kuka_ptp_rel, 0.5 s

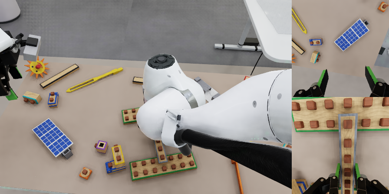R joints 35 10 8 -122 -2 132 29, 414 -32 38, -1 0 -100, 27 -96 -1, 31. L joints -3 -31 0 -131 -1 102 73, 398 383 266, 0 0 -100, -96 -27 0, 81. Camera 7 -29 738, 63 5 -77, 8 -100 0

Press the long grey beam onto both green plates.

R: PTP_REL {A1 0.00, A2 -0.20, A3 0.03, A4 0.07, A5 0.03, A6 -0.21, A7 0.00}
R: GRIP(4.9)
L: GRIP(81.2)
